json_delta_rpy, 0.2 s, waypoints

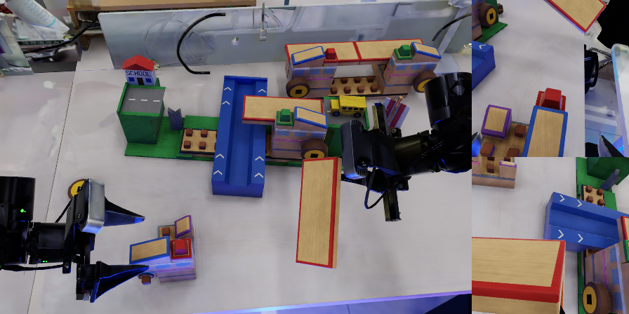R 325 -171 189, 21 72 -66, 95 0 30, 13. L 232 134 139, 15 -93 -34, -97 -21 15, 83. Camera -2 0 710, 56 -2 -83, -2 -100 1

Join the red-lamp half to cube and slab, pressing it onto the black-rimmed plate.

{"right": {"position": {"x": -29.8, "y": -26.8, "z": -19.3}, "rotation": {"roll": -1.0, "pitch": 7.7, "yaw": 10.2}, "grip": 0.00}, "left": {"position": {"x": -9.2, "y": 14.5, "z": -18.1}, "rotation": {"roll": 5.0, "pitch": -6.0, "yaw": -6.8}}}
